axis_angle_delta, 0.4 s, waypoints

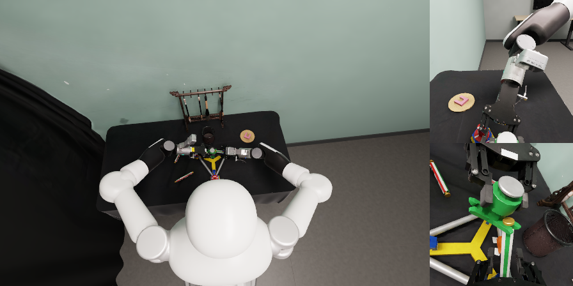R 507 -37 95, 29 84 -45, 93 -13 36, 33. L 481 14 168, 4 -92 -38, -100 -5 0, 34. Camera 0 -2 1267, 44 0 -90, -5 -100 -2

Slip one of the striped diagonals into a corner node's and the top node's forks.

right position: 0.0 -0.2 0.0; rotation: 0.26 -0.45 -0.86 11.4; gripper: 3.4
left position: 0.0 0.0 0.0; gripper: 0.0
